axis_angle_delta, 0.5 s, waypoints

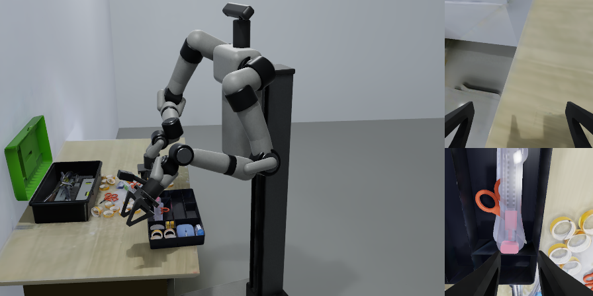R 360 -19 86, 1 0 -100, 98 -18 1, 35. L 512 271 148, 74 11 -67, -2 -98 -18, 89. Base. Camera 751 1572 836, -36 -87 -34, -92 38 0

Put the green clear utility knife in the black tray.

right position: -3.2 -15.4 -1.2; rotation: 0.25 0.02 0.97 2.4; gripper: 3.6
left position: 0.0 0.0 0.0; rotation: 0.32 -0.87 0.37 0.1
base: 0.0 0.0 0.0
